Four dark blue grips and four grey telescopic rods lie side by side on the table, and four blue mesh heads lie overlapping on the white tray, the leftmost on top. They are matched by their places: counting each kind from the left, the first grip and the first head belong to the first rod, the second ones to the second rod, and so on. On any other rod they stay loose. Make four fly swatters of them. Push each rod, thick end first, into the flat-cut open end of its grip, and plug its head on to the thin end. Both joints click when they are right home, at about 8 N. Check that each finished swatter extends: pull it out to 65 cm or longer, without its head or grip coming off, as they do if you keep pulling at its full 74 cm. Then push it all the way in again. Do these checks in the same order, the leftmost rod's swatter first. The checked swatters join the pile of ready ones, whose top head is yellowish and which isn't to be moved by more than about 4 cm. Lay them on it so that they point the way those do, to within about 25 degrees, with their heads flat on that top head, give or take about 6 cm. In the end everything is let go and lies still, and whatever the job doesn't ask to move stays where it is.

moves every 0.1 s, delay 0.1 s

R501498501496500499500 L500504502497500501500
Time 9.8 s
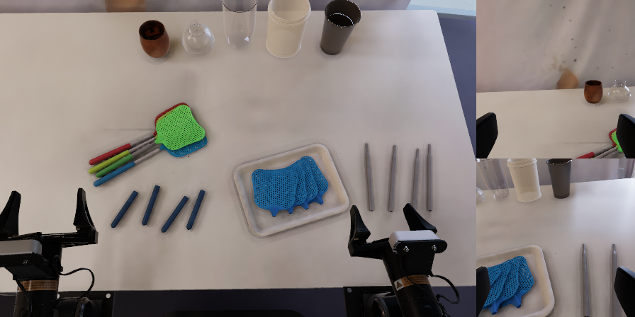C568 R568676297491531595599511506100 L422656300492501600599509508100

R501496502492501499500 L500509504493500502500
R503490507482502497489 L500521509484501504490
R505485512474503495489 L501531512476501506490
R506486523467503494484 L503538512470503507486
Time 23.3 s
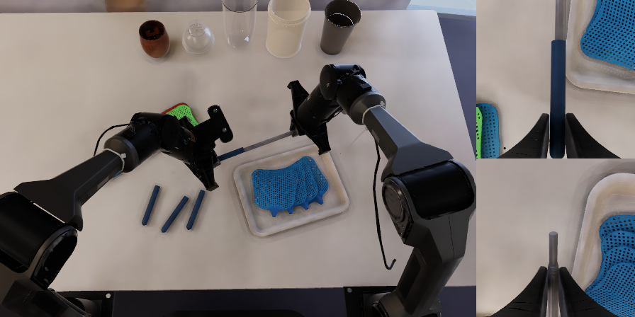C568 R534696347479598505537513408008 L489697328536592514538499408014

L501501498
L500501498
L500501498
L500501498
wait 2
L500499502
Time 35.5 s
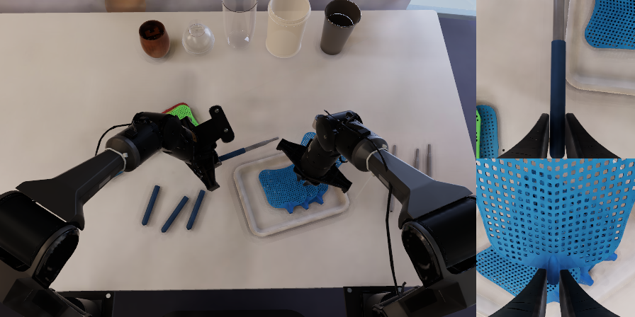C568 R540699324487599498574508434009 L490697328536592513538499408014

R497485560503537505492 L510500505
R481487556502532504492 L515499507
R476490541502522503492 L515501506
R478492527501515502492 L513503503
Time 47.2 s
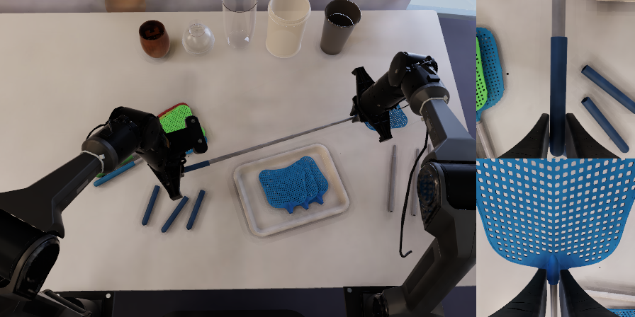C568 R564695355487598513531517406009 L474696323515599504532499405014

R429504479495495504492 L569495522503495495490
R430504478495495504492 L569495522502495495490
R434503478495495504492 L567495521502495494490
R437503477495495503492 L564495520502495494490
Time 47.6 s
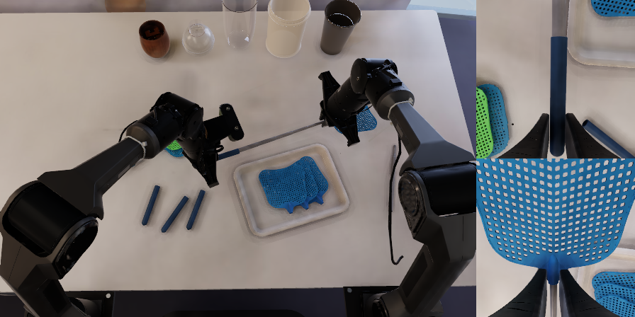C568 R547695352486598512534516407009 L490696330514599505535500406014

R449502478495496503492 L553496516502495494490
R459502481495497503492 L543496512502496494490
R470502483495498503492 L533495508502496493490
R476501485495498503492 L528494506502497492490
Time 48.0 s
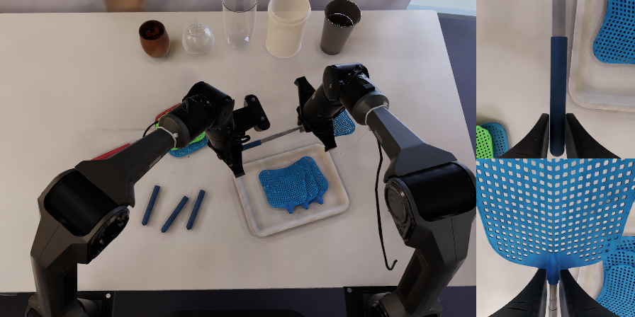C568 R538695350485598511536516408009 L499697334513599506536501407014

R480502486495498503492 L524494505502497492490
R481502486495498503492 L523494504503497493490
R482502486495498503492 L522494504502497493490
R482502486495498503492 L522494504502497492490
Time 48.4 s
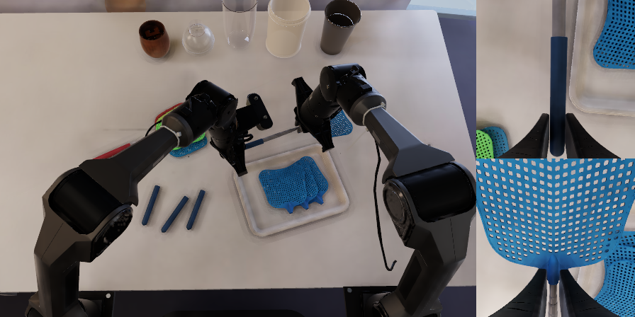C568 R537695349485598511536516408009 L499697334513599506536501407014

R482502486495498503492 L522495503502497492490
R482502486495498503492 L522495504502497492490
R485502488496499502492 L520495504503497493490
R490502491496500502492 L516494504503498494490
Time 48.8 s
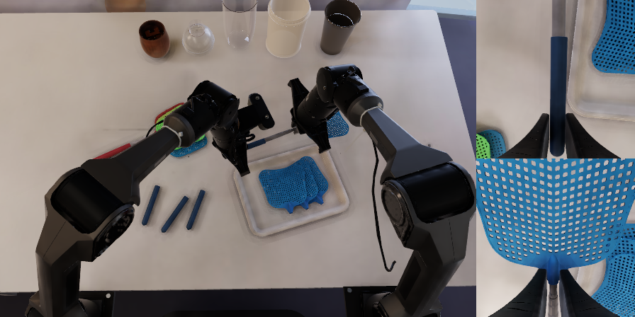C568 R534695348483598510538516409009 L502697334515599506537500407014

R496502493497500501492 L511494503502499496490
R499501496 L507494503502500497490
R498501496 L506495503502500497490
R498501496 L505495503502500498490
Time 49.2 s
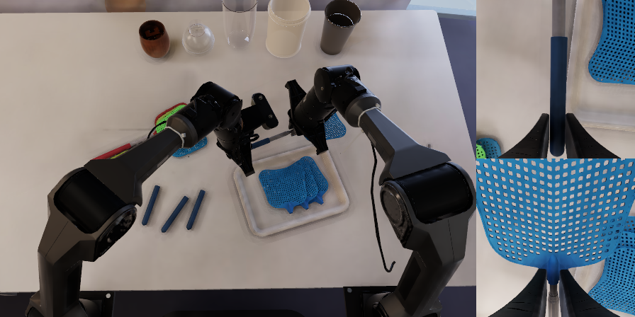C568 R534695348483598509538515409009 L503697334516598506538500407014

R498501497 L505495503
R498501497 L504495503
R498501497 L504496503
R497501498 L503496503
R497501498 L503496503
R497501498 L503496503
R497501498 L503496503
R497501498 L503496503
R497501497 L503496503
R497501497 L503497503
R497501498 L503497503
R497501498 L503497503
R497501497 L503496503
R497501497499500500518 L503497503
R497501498499500500518 L503497503
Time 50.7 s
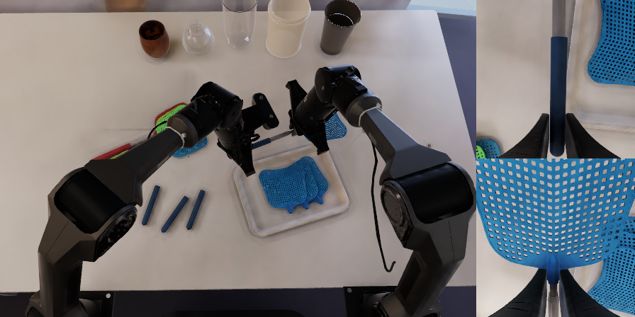C568 R534695347483598508537514408012 L504697334517598507538500407014

R497502498499500500514 L503497502
R508502505 L489505495497500504490
R515501509503501497500 L482509492495500506490
R514502508503501497500 L483509492495500506490
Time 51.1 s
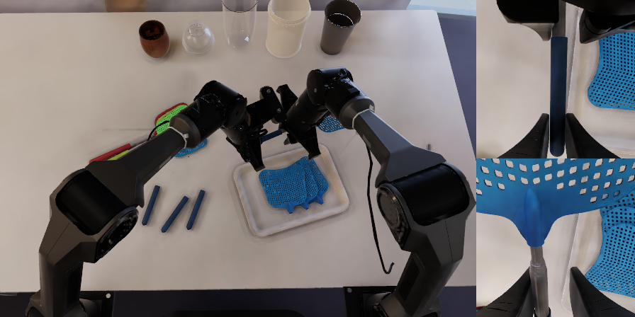C568 R529695344480598505538513408025 L509694337523597512538502407014

R510502506 L486507494496500505490
R507490505 L488509496497500505490
R505479505502500498500 L490512498497500505490
R508476504502499498500 L484510500498500504490
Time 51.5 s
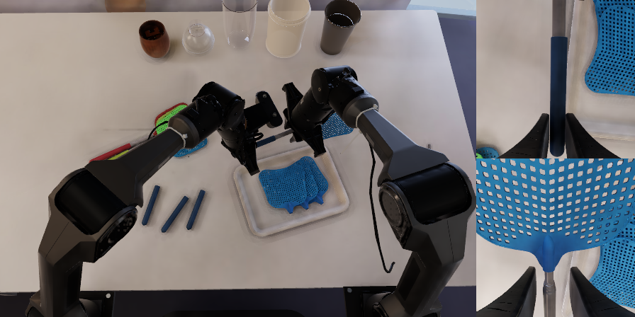C568 R532694346482598507538513408025 L506696335519598508538500407014

R512477501501498498500 L477508501
R524486497501491496500 L454508504498501501490
R534493493501485494500 L436504509500503499490
R541497491502480493500 L424502513501503497490
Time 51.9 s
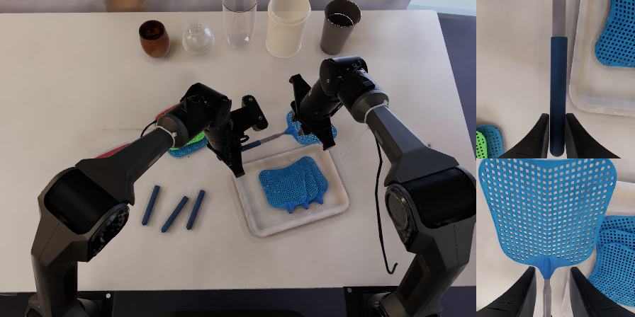C568 R538689347485599508543514411025 L492699334515599504538498407014

R544500488501479492500 L420502514501503496490
R543501488501479492500 L419502513501504496490
R543501489501479492500 L419502512501504496490
R543502490501478493500 L419502511501504497490
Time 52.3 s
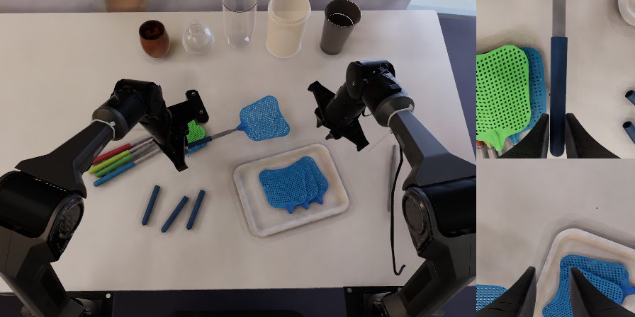C568 R553690343492599506562510422025 L464699338519598502535495407014

R544503490501478493500 L419503511501504497490
R546508490499476495500 L418503509500504497490
R548513490497475497500 L417504507499504497490
R549518491494475499505 L424511506498505497490
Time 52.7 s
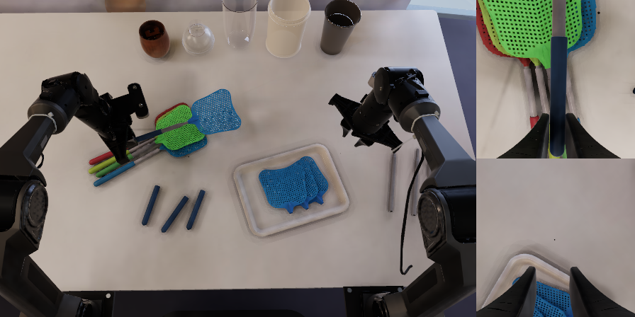C568 R568692340496600503579505439025 L435699341522598504533496406014

R549522490492475500505 L431517507498505497490
R548525488491475501505 L456526505498504498490
R548525488490474501500 L477532503498502498490
R542521490491477501500 L494528502
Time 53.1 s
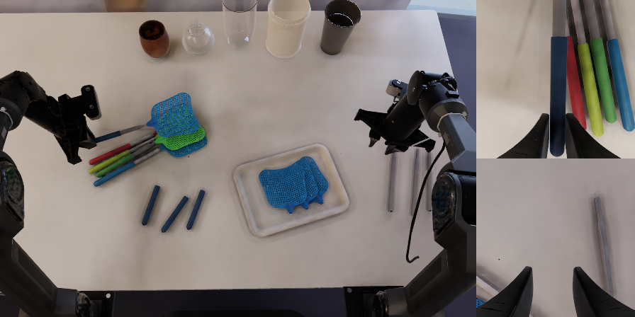C568 R585700337496600494592502461032 L416705342523597501530494405014

R536517492492479501500 L501522503
R521510495495487501500 L502514501
R509504497498492501500 L503509500
R502500499499497500500 L503507500
